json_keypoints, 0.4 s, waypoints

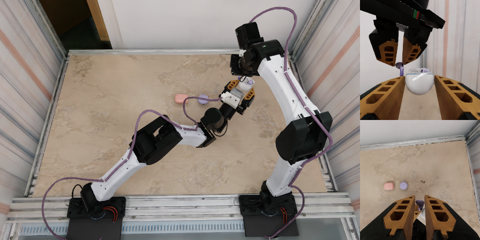R 429 -214 249, 52 -4 -86, -10 -99 -2, 15. L 381 -230 212, 72 -59 35, -64 -77 1, 49. Camera -177 17 950, 49 -1 -87, -2 -100 1
{"right": {"points": [367.3, -209.8, 352.0, 431.0, -197.0, 249.6, 427.5, -231.7, 249.1]}, "left": {"points": [293.7, -159.3, 170.0, 358.5, -257.0, 212.9, 402.5, -203.8, 212.0]}}

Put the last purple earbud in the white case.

{"right": {"points": [363.7, -215.3, 350.3, 424.7, -206.9, 246.1, 421.5, -237.3, 246.3]}, "left": {"points": [293.3, -158.8, 168.2, 373.2, -239.2, 209.8, 389.7, -218.7, 209.4]}}
